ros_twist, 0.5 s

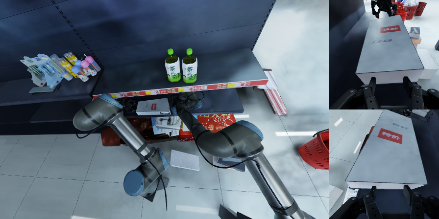R 626 390 596, -19 64 -75, 85 49 19, 61. L 508 692 586, 29 -77 -57, -94 -34 -4, 61. Camera 121 39 1493, 42 35 -84, 38 -90 -19

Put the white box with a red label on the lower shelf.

right_twist: {linear: {x: 0.002, y: -0.011, z: -0.006}, angular: {x: 0.00, y: 0.00, z: 0.00}}
right_gripper: {position: 0.060}
left_twist: {linear: {x: -0.015, y: 0.007, z: -0.004}, angular: {x: 0.02, y: -0.01, z: 0.01}}
left_gripper: {position: 0.060}
